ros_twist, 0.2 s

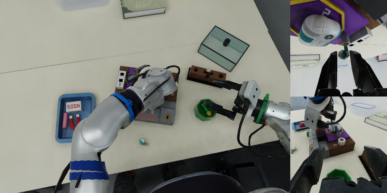R 273 -190 126, 63 73 -25, 76 -65 0, 62. L 394 5 95, 57 30 -76, -31 94 14, 17. Camera 104 41 686, 34 -8 -94, -23 -97 0

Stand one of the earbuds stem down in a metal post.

right_twist: {linear: {x: 0.000, y: 0.000, z: 0.000}, angular: {x: 0.00, y: 0.00, z: 0.00}}
right_gripper: {position: 0.062}
left_twist: {linear: {x: 0.001, y: -0.003, z: -0.016}, angular: {x: 0.00, y: -0.01, z: 0.00}}
left_gripper: {position: 0.000}
